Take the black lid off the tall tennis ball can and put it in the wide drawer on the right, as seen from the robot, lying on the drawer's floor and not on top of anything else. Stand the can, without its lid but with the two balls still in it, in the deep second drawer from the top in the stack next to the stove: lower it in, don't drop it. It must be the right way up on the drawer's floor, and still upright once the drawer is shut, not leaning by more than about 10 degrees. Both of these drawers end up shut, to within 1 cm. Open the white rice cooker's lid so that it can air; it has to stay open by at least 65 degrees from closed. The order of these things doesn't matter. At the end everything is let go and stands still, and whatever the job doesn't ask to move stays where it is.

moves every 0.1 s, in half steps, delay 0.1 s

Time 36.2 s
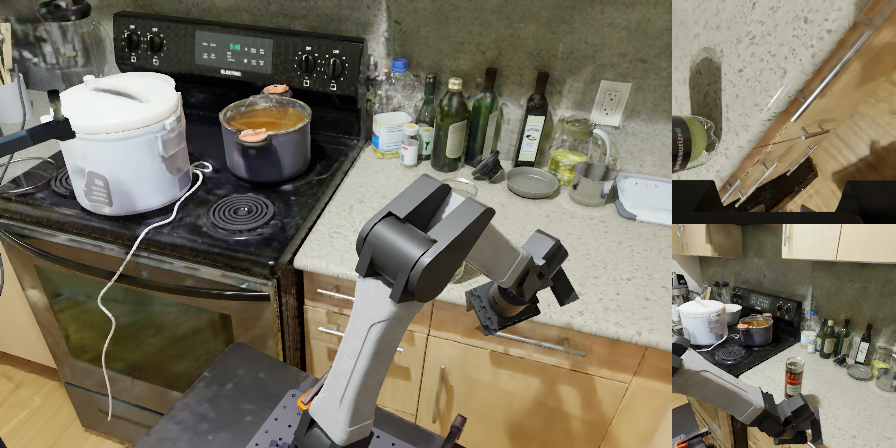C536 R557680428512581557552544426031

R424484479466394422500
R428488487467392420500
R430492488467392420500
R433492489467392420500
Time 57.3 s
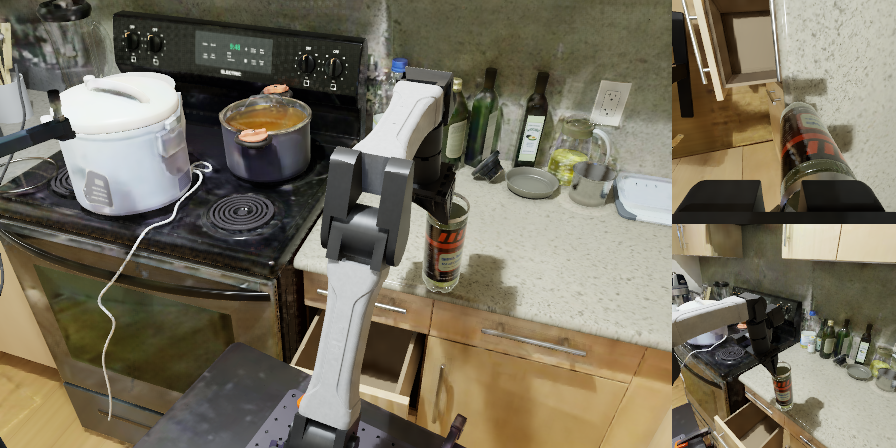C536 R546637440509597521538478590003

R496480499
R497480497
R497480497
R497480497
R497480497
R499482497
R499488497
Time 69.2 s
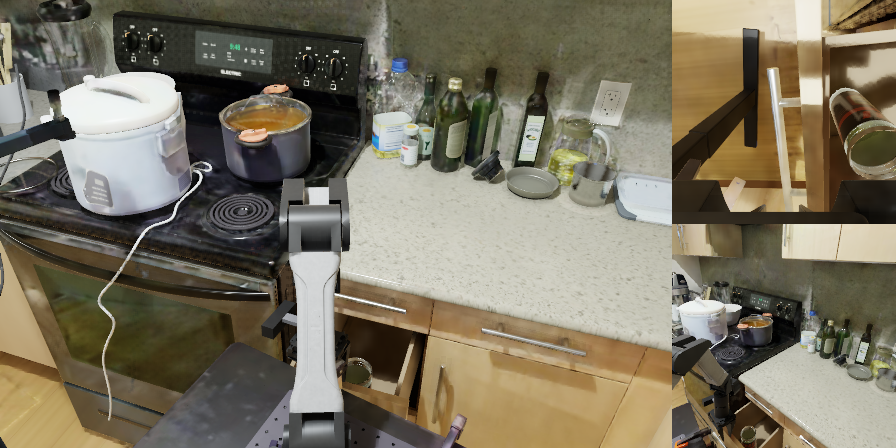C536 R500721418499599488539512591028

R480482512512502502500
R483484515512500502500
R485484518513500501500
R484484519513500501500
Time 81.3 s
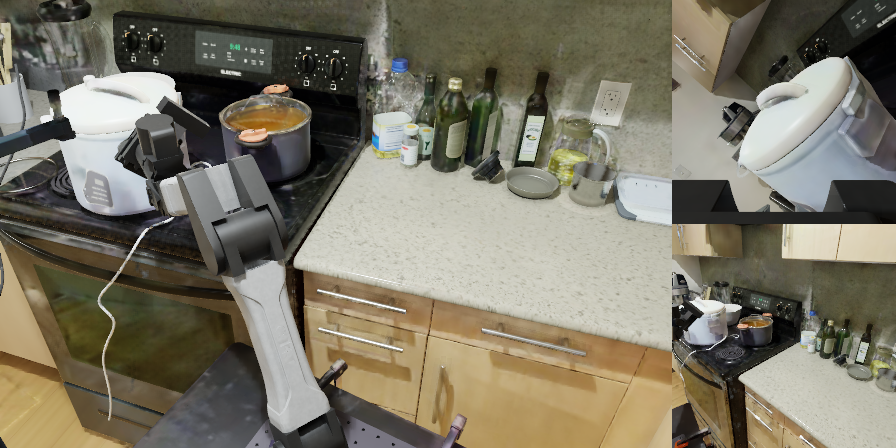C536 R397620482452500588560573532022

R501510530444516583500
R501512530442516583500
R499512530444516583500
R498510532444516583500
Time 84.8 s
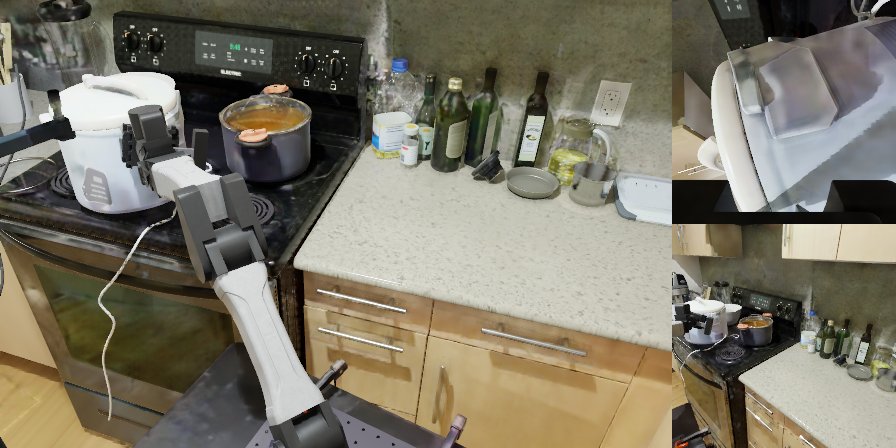C536 R390621501459517590486596475022

R519448512509502504500
R523438511513504505500
R525430512517504507500
R526422510520504510500
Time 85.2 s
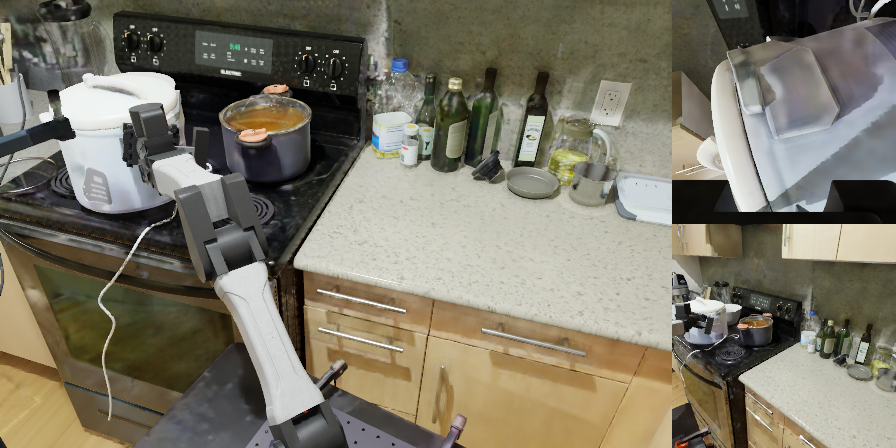C536 R390621501459519589487596474022

R528414511522504511500
R529410509523504511500
R526412506523504511500
R525412503531504514500
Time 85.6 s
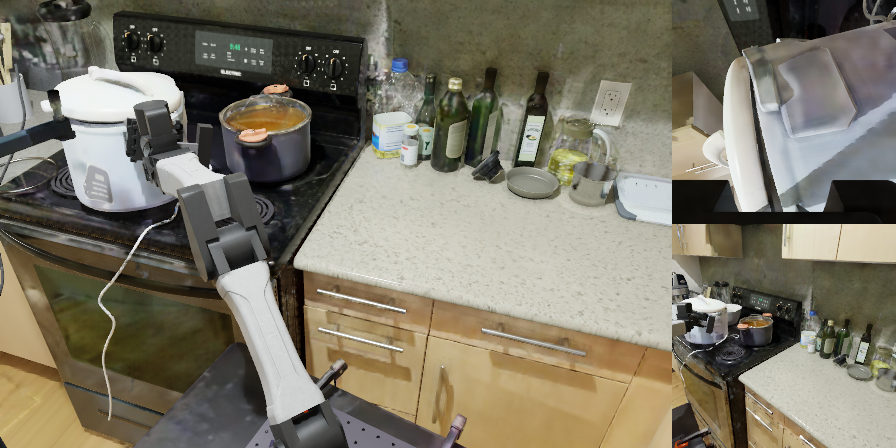C536 R392617502459513590484596479022

R520420499535504514500
R520440499534504513500
R515462499529504509500
R513474501529504509500
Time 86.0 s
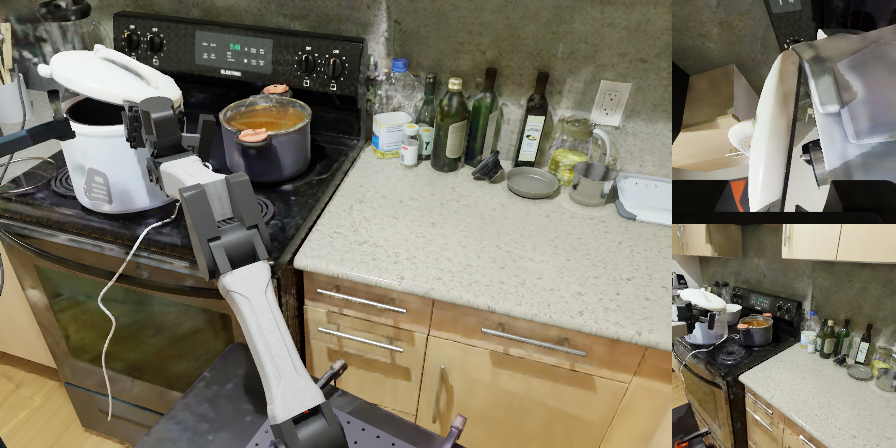C536 R393606503460493591475597496022

R512486502527504508500
R509498504525504508500
R503506503524504505500
R499506502516504502500
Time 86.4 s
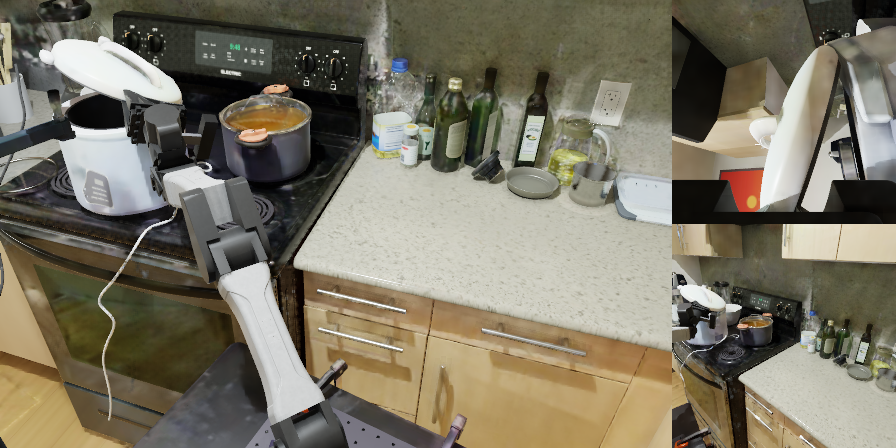C536 R395601503462475589467594512022

R499498502509504499500
R506484500507504498500
R511472500508506501500
R511472500508506501500
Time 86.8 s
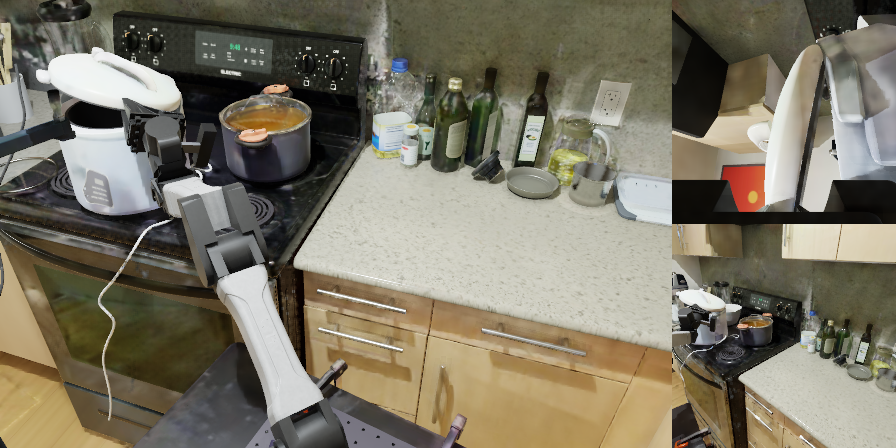C536 R393605503461473588467593514022

R511472500508506501500
R511472500508506501500
R511472500508504501500
R516464504506506502540
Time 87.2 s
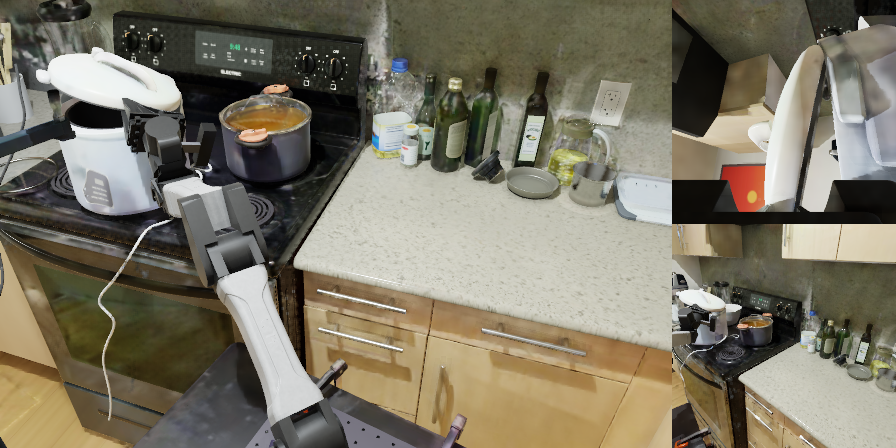C536 R393605503461473588468594515022

R520454508504506501540
R524452509502504501538
R526454510500504500516
R531448510
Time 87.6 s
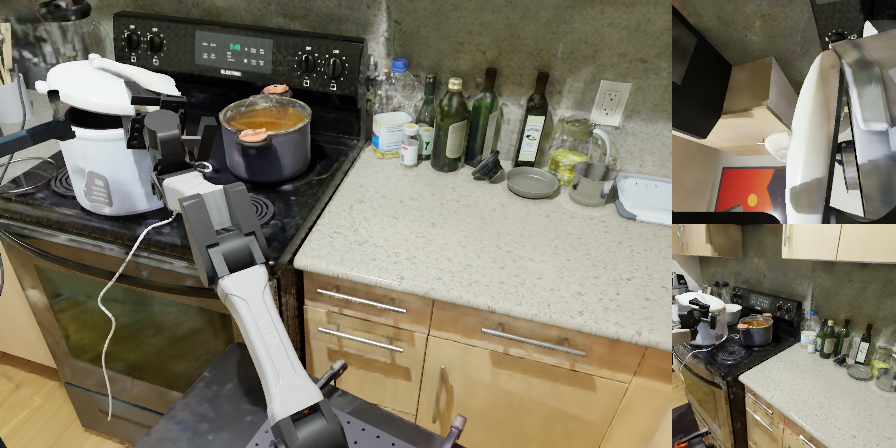C536 R394602504463473589469594515072

R533440509501504503500
R541430510503504503500
R547422512507506505500
R555414513509508505500
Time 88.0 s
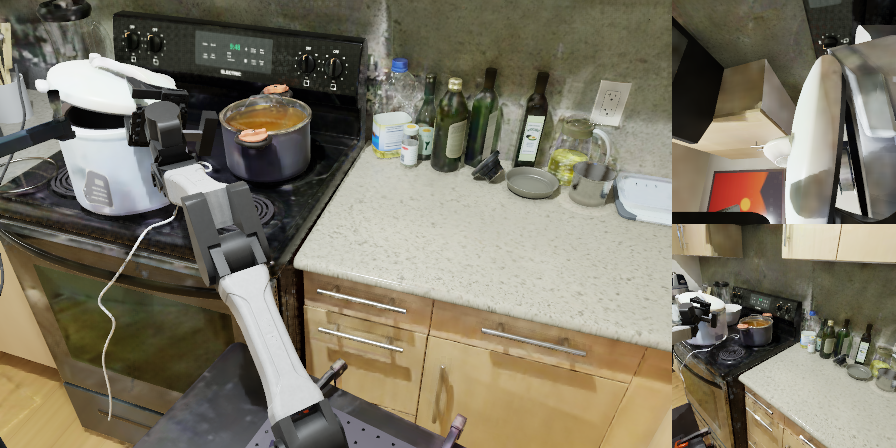C536 R395600506462478590471595511075

R560412517509510505500
R564424518507510505500
R565436521507510505500
R565448521505510504500
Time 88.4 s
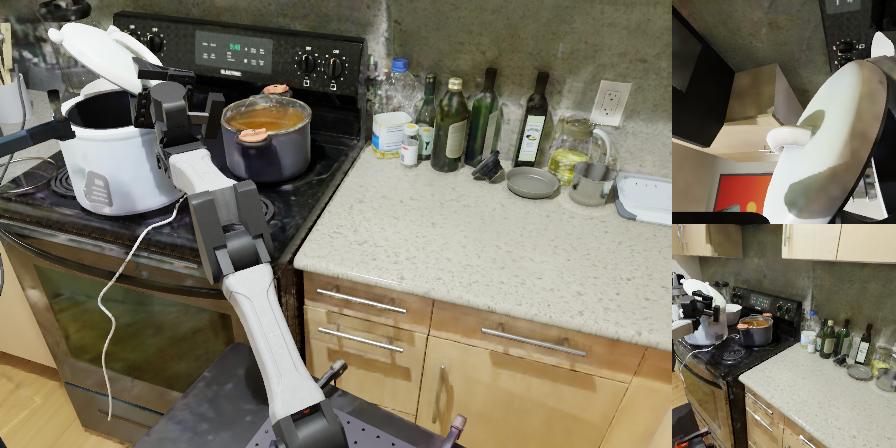C536 R401590508465475590470594515075

R564456523503510503500
R562466522501510503500
R558472521501510503500
R557478520501510503500
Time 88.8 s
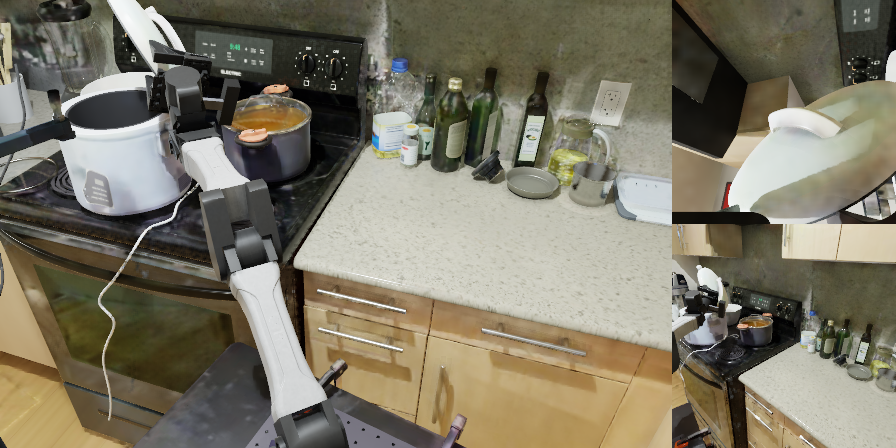C536 R409585511470473591470594518075

R551482518499508502500
R534488511
R529492509498504499500
R521498506
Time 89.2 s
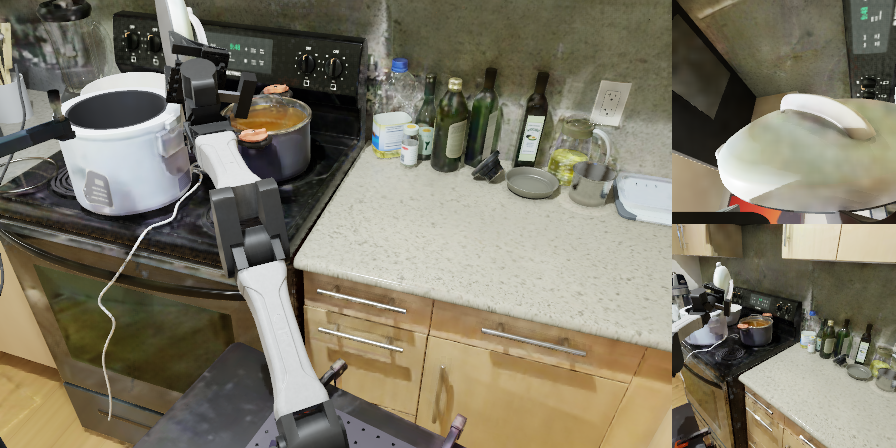C536 R418582515476472593471593521075

R516502504498500499500
R506500500
R504502500
R503502499
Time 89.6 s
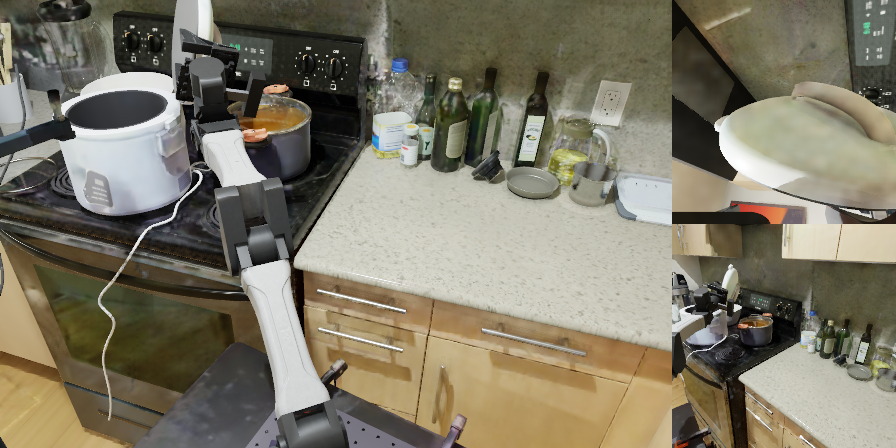C536 R422582516479472593471593522075

R504500500496496499500
R507500498
R509500499498498499500
R509500499
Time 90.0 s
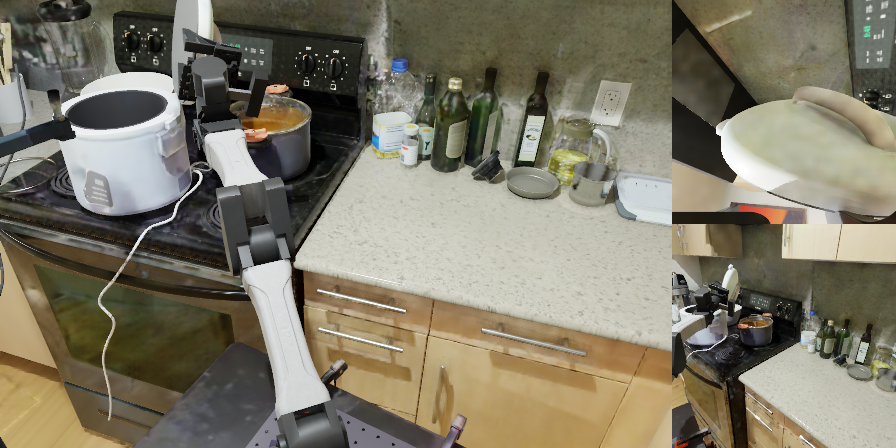C536 R423582517479472594471593522075

R509500499
R509500499
R509500499
R509500499
R508502501
R508500501
R508498501
R508498501
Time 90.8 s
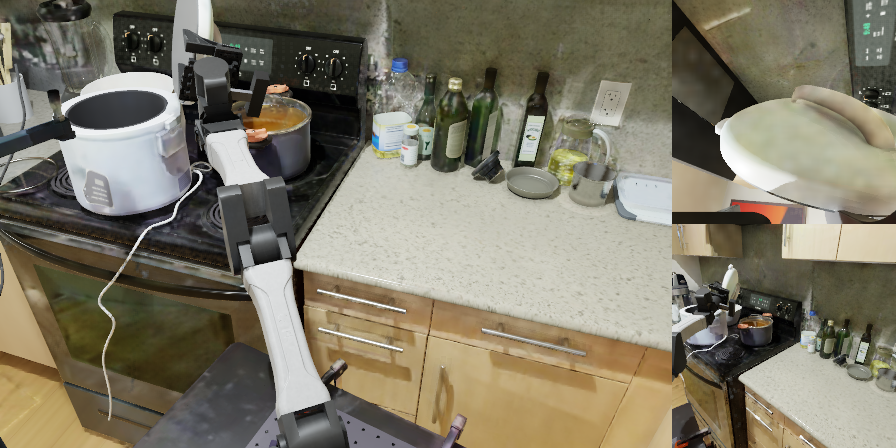C536 R423582517477472593471593521074

R506498500
R506498500
R506496502
R504496501
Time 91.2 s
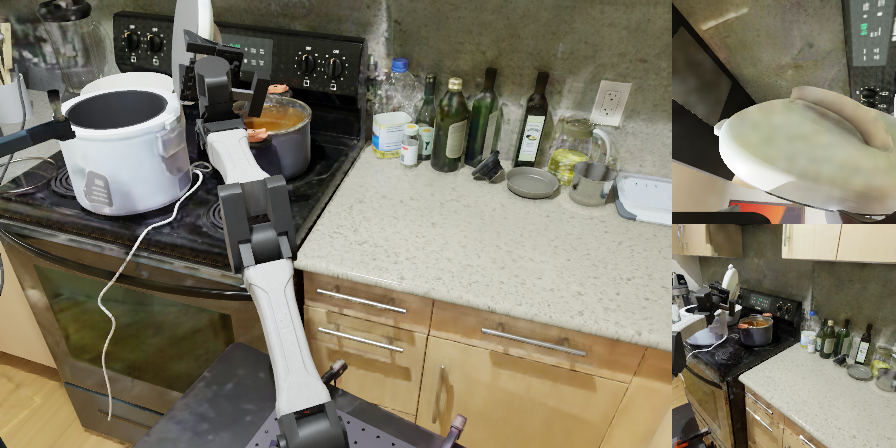C536 R424582517477473593471594520074

R504496501
R504496501
R504496500
R504496501
R504496501
R504496500
R504496500
R504496501
R504496501
R504496501
R503496499
R502496501
hold
R508508475
R513518449
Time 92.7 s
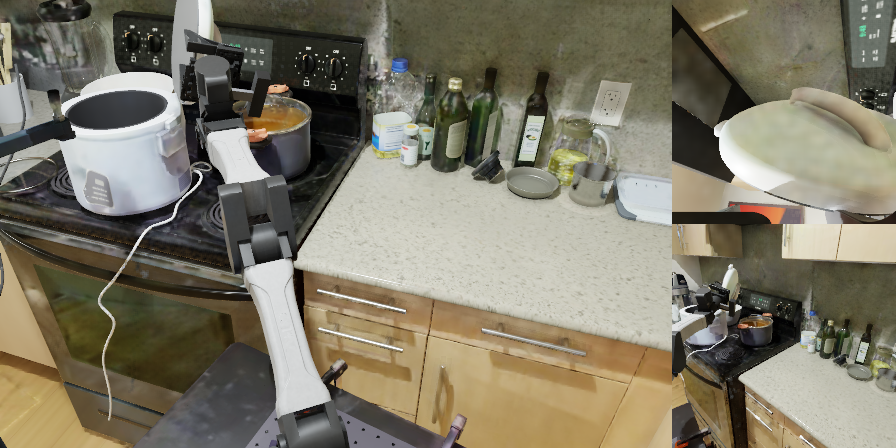C536 R424582517478472594471593521074

R513532428
R501530415496494499500
R484530414497490497500
R469532419495486496500
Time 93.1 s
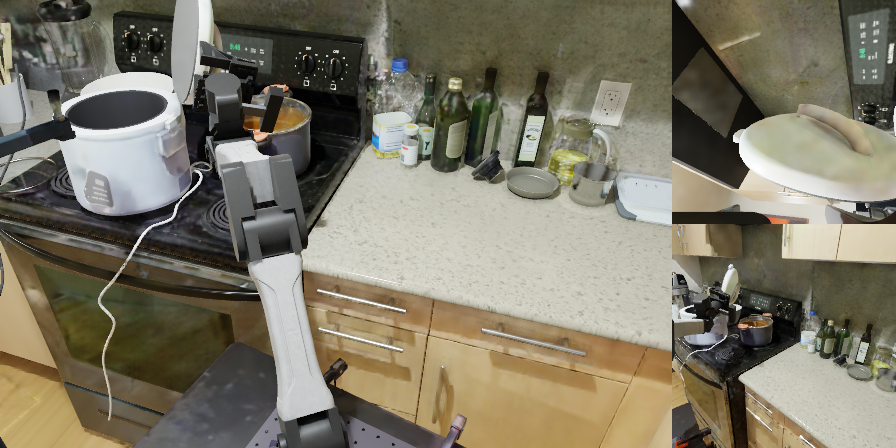C536 R433585508485471595471593524074

R461532429495482496500
R455524446497482497500
R451520449499482497500
R451518449499482497500
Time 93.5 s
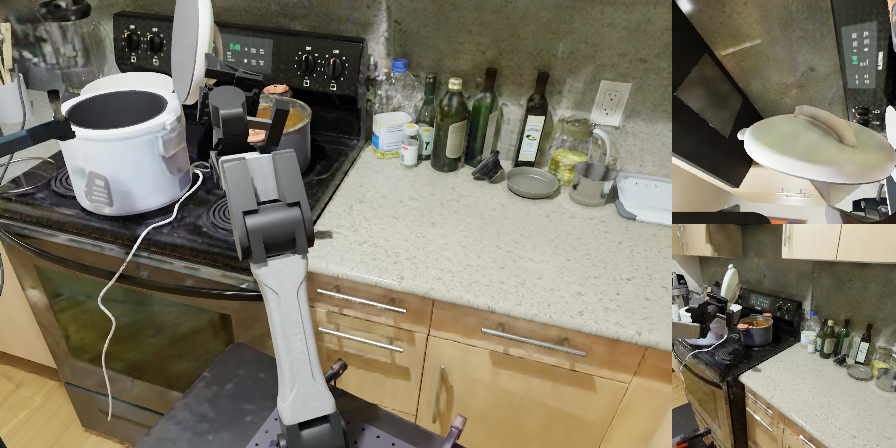C536 R437589501487472595472593523074

R454518448499480497500
R453514450499480497500
R451512451499480497500
R450512453499480497500
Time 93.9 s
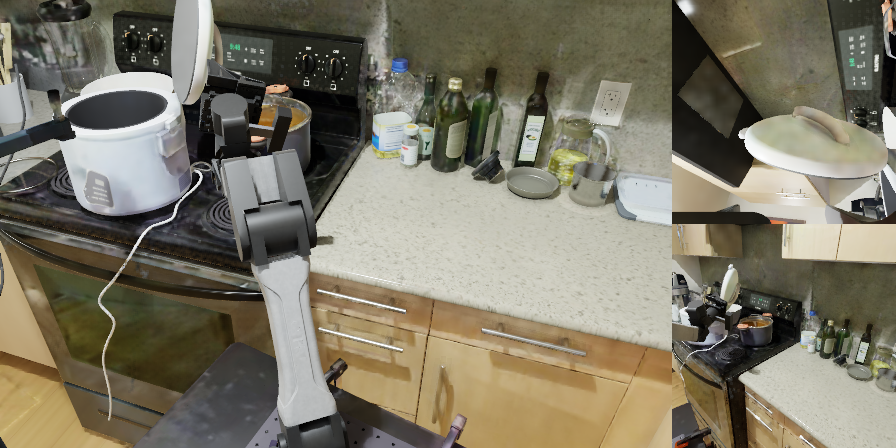C536 R438590498487473595472593523074

R450512453499480497500
R449514454499480497500
R448512458499480497500
R445510464499480497500
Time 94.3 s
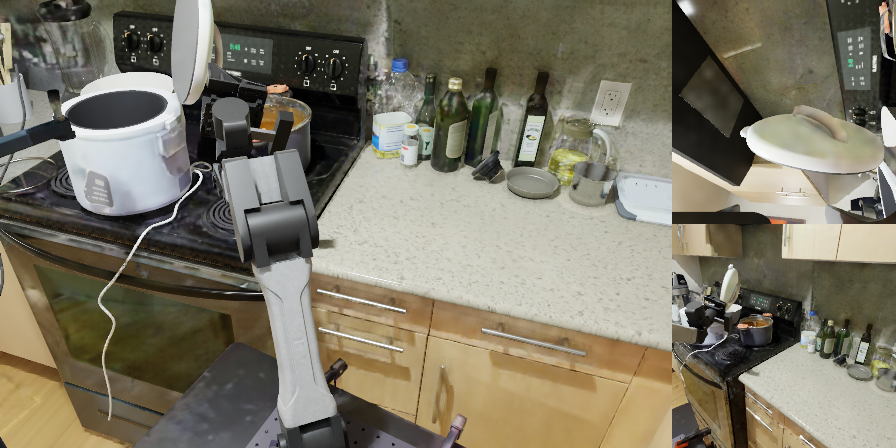C536 R439591496487473595472593523074

R445508466500480496500
R445508466501480498500
R445508466501480498500
R444510467499480497500
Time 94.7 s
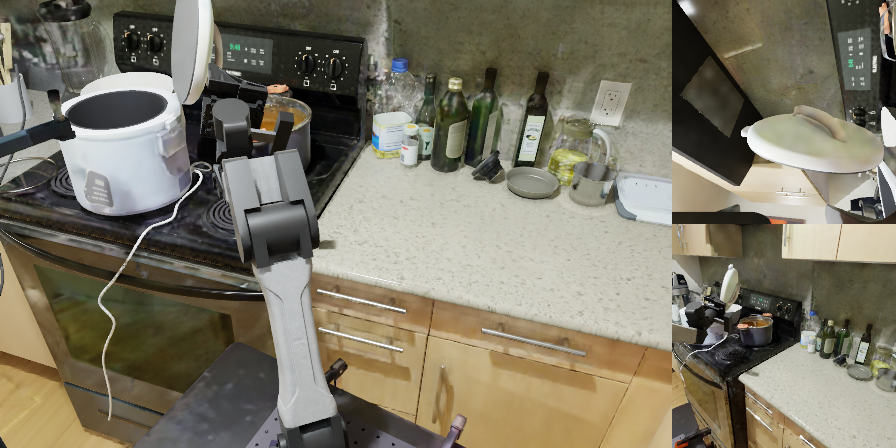C536 R439591495487472595472593523074

R450508474499482497500
R463502479501486498500
R481500488501490498500
R493498495
